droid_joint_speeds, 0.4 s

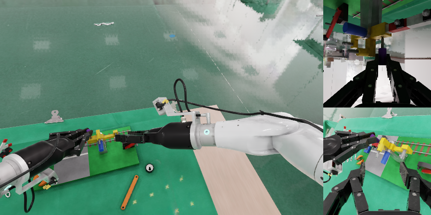R joints 85 -50 -89 47 -20 -45 32, 553 -60 199, 43 75 -50, 44 -66 -61, 59. L joints -69 57 65 -59 67 18 151, 617 58 156, 64 -57 -52, 65 76 -2, 13. Camera 231 -48 742, 59 -23 -77, -24 -97 9

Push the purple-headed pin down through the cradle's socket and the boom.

[0.00, 0.00, 0.00, 0.00, 0.00, 0.00, 0.00, 0.40, 0.04, 0.03, -0.07, 0.06, -0.03, 0.03, 0.10, 1.00]
